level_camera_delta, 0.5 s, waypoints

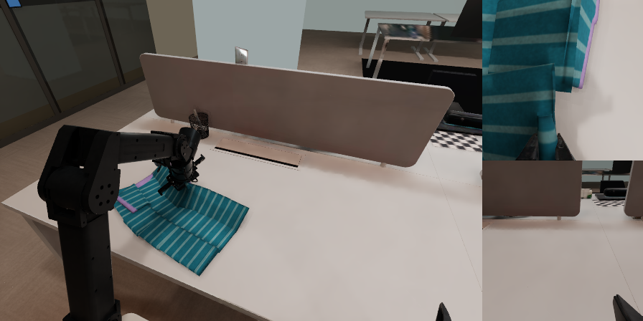R 376 436 156, 31 3 95, 95 2 -31, 87. L -188 535 596, -16 87 47, 69 -24 68, 12. Camera 603, 0 60 80, 100 0 0

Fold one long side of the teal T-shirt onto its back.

R500500500500500500501 L492511500511499495488
